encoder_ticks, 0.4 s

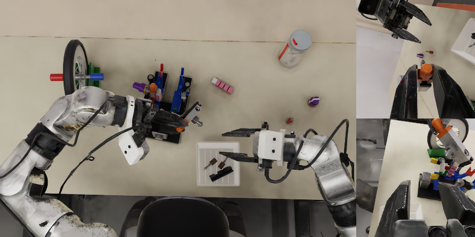R joints -17 -68 -3 -28 52 18 61, 215 -79 191, 10 93 -36, 99 -4 15, 29. L joints -64 67 -46 -2 -26 -43 -52, 237 13 222, -6 -92 -38, -33 38 -87, 12. Camera 72 8 938, 25 1 -97, 5 -100 0
1859,1271,2017,1728,2641,2250,2745,29,1323,2813,1522,2025,1756,1555,1453,12

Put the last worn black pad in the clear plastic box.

1846,1272,2006,1738,2657,2252,2745,30,1361,2790,1500,2071,1611,1533,1402,0
